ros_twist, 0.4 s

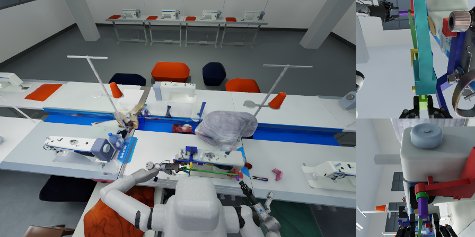R 205 -376 177, 92 40 1, 1 0 -100, 26. L 313 32 236, -5 -98 19, 100 -5 -1, 12. Camera -42 72 1210, 64 0 -77, -1 -100 -1

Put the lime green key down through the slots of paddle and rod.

right_twist: {linear: {x: 0.000, y: 0.000, z: 0.000}, angular: {x: 0.00, y: 0.00, z: 0.00}}
right_gripper: {position: 0.026}
left_twist: {linear: {x: 0.002, y: 0.001, z: -0.016}, angular: {x: 0.00, y: 0.00, z: 0.02}}
left_gripper: {position: 0.000}
